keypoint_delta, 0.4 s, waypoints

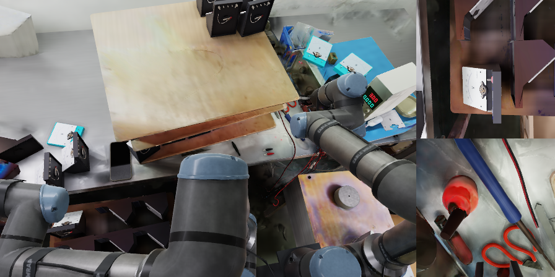R 468 903 625, -2 93 38, -99 -7 10, 25. L -411 885 170, -1 100 4, 19 4 -98, 87. Camera 1027, 8 89 45, 100 -9 0

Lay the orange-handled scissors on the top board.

R470604558509495504517501501 L500500500501501496499500505
